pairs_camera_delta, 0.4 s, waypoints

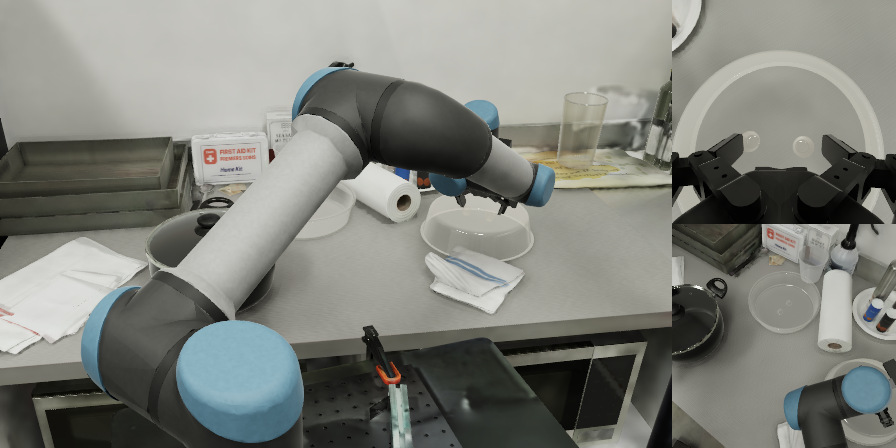R 333 -35 1474, 19 61 77, 89 22 -40, 85. Camera 734, 0 -88 -47

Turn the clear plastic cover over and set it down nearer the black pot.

position x=+30 y=+17 z=-17 rotation rx=-0.5 ry=+1.9 rz=+1.3 grip=+1
